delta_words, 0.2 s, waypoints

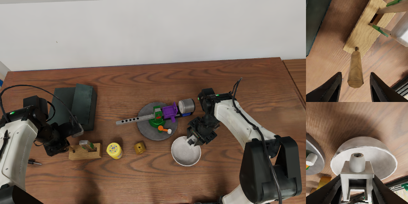R 162 725 219, -27 94 -22, 61 -1 -79, 36. L -344 675 185, 0 100 -1, 58 -1 -81, 39. Camera 819, -1 88 48, 100 1 0

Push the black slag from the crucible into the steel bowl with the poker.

R tipaway 0 close 12 L down 9 tipaway 1 cw 1 tipright 1 close 1
